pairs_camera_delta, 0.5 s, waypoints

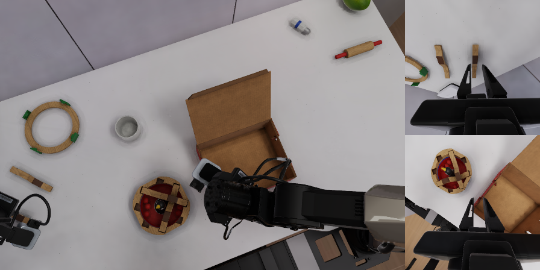R 21 118 733, -46 -2 89, 56 -78 27, 20. L -430 188 767, -8 22 97, -40 89 -24, 24. Camera 843, 0 -26 -97

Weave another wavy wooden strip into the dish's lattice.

R: position x=+120 y=-89 z=+1 rotation rx=-4.7 ry=+6.6 rz=+32.9 grip=+10 | L: position x=+0 y=+0 z=-1 rotation rx=+0.2 ry=-0.1 rz=-0.1 grip=+1
